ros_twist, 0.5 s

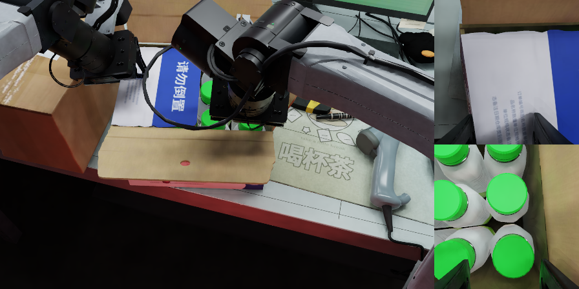R 290 -78 215, 46 -6 -89, -17 -99 -2, 53. L 392 105 191, 34 -38 -86, -20 -92 33, 44. Camera -121 -6 751, 54 -3 -84, -6 -100 0

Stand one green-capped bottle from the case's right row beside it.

right_twist: {linear: {x: 0.000, y: 0.000, z: 0.000}, angular: {x: 0.00, y: 0.00, z: 0.00}}
right_gripper: {position: 0.054}
left_twist: {linear: {x: 0.000, y: 0.000, z: 0.000}, angular: {x: -0.01, y: 0.00, z: 0.00}}
left_gripper: {position: 0.041}
